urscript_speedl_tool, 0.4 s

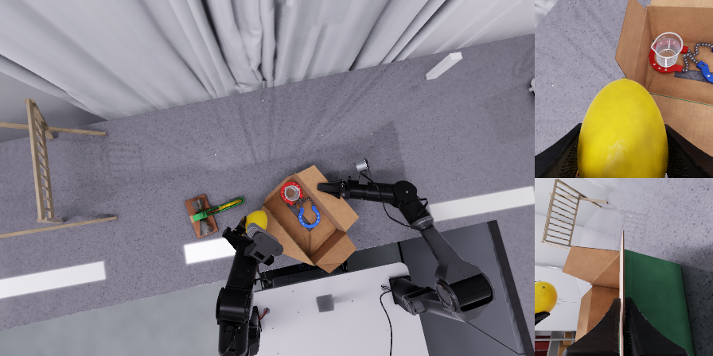R 166 752 33, -96 26 10, 28 92 26, 3. L -38 673 -81, 9 81 57, 77 31 -56, 61. Camera 867, 0 100 8, 100 0 0

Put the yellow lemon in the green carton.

speedl(in_tool([0.000, 0.000, 0.000, -0.01, 0.00, 0.00]), a=5) # right
rq_move(255) # right
speedl(in_tool([0.024, 0.106, -0.030, -0.11, 0.06, 0.12]), a=5) # left
rq_move(106) # left
